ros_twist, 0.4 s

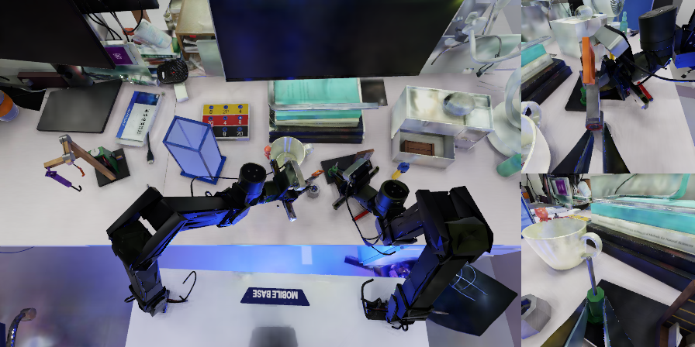R 362 -164 35, 71 65 -26, 68 -74 1, 16. L 302 -75 84, 31 -89 -32, -94 -33 0, 9. Camera 7 5 866, 38 5 -92, 5 -100 -4

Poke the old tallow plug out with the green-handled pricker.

right_twist: {linear: {x: -0.018, y: -0.015, z: 0.003}, angular: {x: 0.00, y: 0.03, z: 0.00}}
right_gripper: {position: 0.034}
left_twist: {linear: {x: -0.007, y: 0.016, z: 0.001}, angular: {x: 0.01, y: 0.01, z: 0.00}}
left_gripper: {position: 0.040}
